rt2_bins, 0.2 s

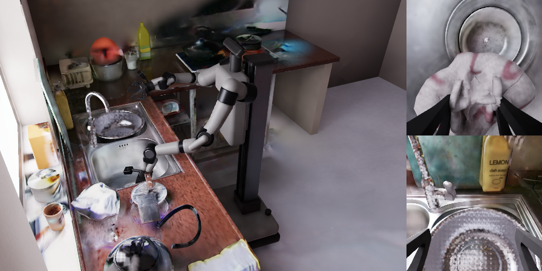R 518 -323 174, 98 9 -20, 9 -100 0, 89. L 569 78 -174, 24 -13 -96, -46 -89 1, 44. Base. Camera 726 1520 1126, -27 -78 -56, -94 33 0

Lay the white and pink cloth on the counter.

0 128 128 128 128 128 128 2 129 127 138 124 123 128 255 128 128 128
